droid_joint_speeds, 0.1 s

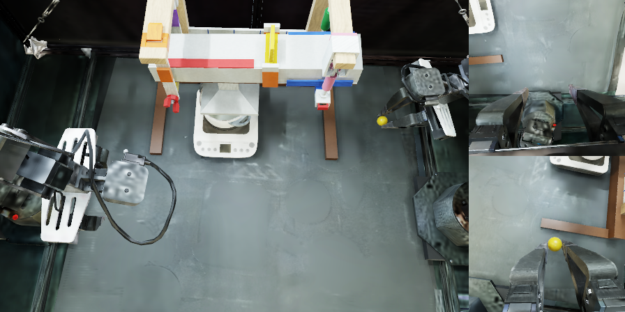R joints -72 -28 49 45 67 -103, 163 -267 171, -8 64 -77, 97 22 8, 19. L joints -18 -26 16 5 92 -17, -49 238 277, 4 -14 -99, -100 2 -5, 59. Camera -183 23 836, 36 2 -93, 5 -100 0

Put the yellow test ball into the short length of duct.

[-0.37, 0.18, -0.18, 0.62, 0.30, -0.21, 0.92, 0.01, 0.04, 0.00, 0.03, 0.02, 0.03, 0.01]
